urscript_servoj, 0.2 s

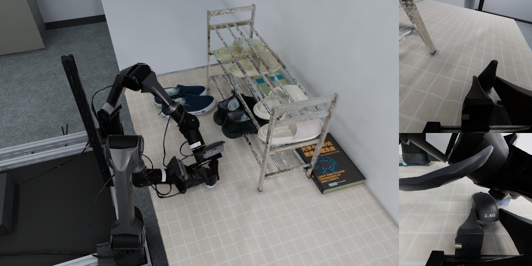R joints 72 119 -34 76 -63 -11, 271 -64 20, 91 3 -40, 3 -100 0, 51. L joints -42 119 -71 87 -29 -68, 325 -113 49, 17 -78 -60, -96 -28 8, 35. Camera 81 -788 1037, 19 67 -72, 96 -28 0
servoj([1.2608, 2.0696, -0.5932, 1.3215, -1.1071, -0.1949]) # right
rq_move(125) # right
servoj([-0.7266, 2.0816, -1.2383, 1.5226, -0.5075, -1.1905]) # left
rq_move(165) # left

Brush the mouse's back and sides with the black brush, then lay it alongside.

rq_move(228) # right
servoj([-0.6890, 2.0058, -1.1889, 1.5814, -0.5379, -1.2352]) # left
rq_move(255) # left
